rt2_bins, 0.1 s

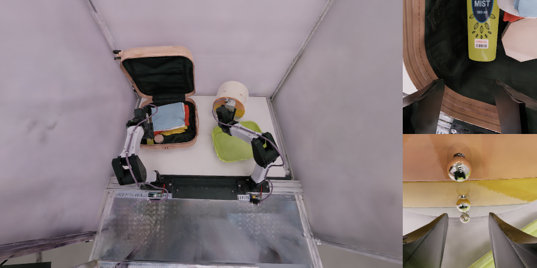R 462 -153 154, 89 -32 -32, -33 -94 2, 44. L 270 392 133, 34 28 -90, 27 -94 -20, 54. Camera -165 19 969, 49 1 -87, 2 -100 0

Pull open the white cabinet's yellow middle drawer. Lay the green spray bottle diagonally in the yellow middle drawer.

0 131 127 127 128 128 128 129 129 128 117 128 127 129 91
